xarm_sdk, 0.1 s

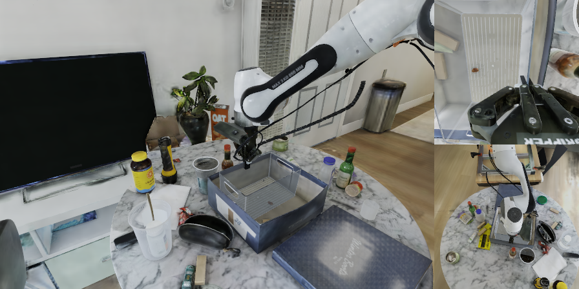R 707 17 128, -3 0 -100, 98 -19 -3, 4. Camera 252 595 587, 65 -61 -45, -69 -72 -2
arm.set_servo_cartesian([707.3, 17.2, 127.6, -178.5, 0.4, 78.9])
arm.set_gripper_position(37)

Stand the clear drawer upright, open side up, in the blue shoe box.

arm.set_servo_cartesian([708.3, 17.7, 117.0, -179.7, 0.2, 78.9])
arm.set_gripper_position(1)
